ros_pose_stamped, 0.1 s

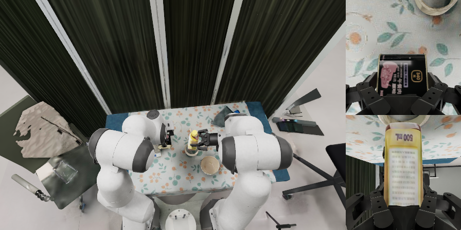R 378 -63 150, 9 94 -34, -100 10 1, 54. L 419 118 63, 2 -13 -99, -99 -16 0, 83. Camera -116 24 1233, 53 3 -85, 3 -100 -2
right_pose: {position: {x: 0.3785, y: -0.0632, z: 0.1504}, orientation: {x: -0.548, y: 0.607, z: 0.389, w: 0.424}}
right_gripper: {position: 0.0536}
left_pose: {position: {x: 0.4188, y: 0.1179, z: 0.0631}, orientation: {x: 0.759, y: -0.648, z: 0.050, w: 0.044}}
left_gripper: {position: 0.0832}

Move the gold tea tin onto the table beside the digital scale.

right_pose: {position: {x: 0.3786, y: -0.0632, z: 0.1501}, orientation: {x: -0.548, y: 0.607, z: 0.389, w: 0.424}}
right_gripper: {position: 0.0139}
left_pose: {position: {x: 0.4061, y: 0.1022, z: 0.0792}, orientation: {x: 0.757, y: -0.637, z: 0.113, w: 0.088}}
left_gripper: {position: 0.0435}
